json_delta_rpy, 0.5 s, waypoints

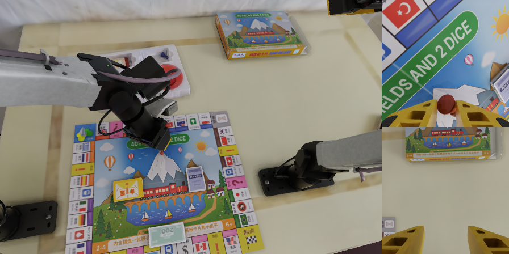R 279 -400 301, 46 -1 -89, -1 -100 1, 37. L 132 2 41, -22 -38 -90, -55 -71 44, 15. Camera -78 6 558, 43 -16 -89, -16 -98 10

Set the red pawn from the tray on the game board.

{"right": {"position": {"x": 0.2, "y": 0.6, "z": -0.4}, "rotation": {"roll": -0.3, "pitch": 0.1, "yaw": -0.2}, "grip": 0.39}, "left": {"position": {"x": -10.5, "y": 4.2, "z": -18.3}, "rotation": {"roll": 0.3, "pitch": 2.0, "yaw": -1.1}, "grip": 0.10}}
